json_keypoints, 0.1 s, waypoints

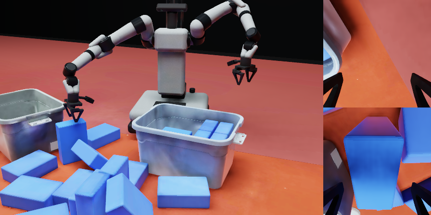R 513 -457 251, 5 -7 -100, 73 68 -1, 89. L 245 429 416, 0 0 -100, -76 64 0, 89. Base. Camera 1972 262 875, -93 -16 -34, -17 99 0
{"right": {"points": [506.7, -448.0, 370.2, 473.1, -494.0, 251.2, 553.4, -419.8, 250.1]}, "left": {"points": [244.0, 428.7, 535.5, 202.8, 463.9, 415.3, 286.4, 393.4, 415.8]}, "base": [0.0, 0.0, 0.000]}

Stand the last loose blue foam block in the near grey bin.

{"right": {"points": [507.9, -448.1, 369.8, 476.3, -494.4, 250.3, 556.9, -419.9, 250.5]}, "left": {"points": [244.6, 429.6, 535.5, 203.3, 464.3, 415.2, 286.3, 393.2, 415.9]}}
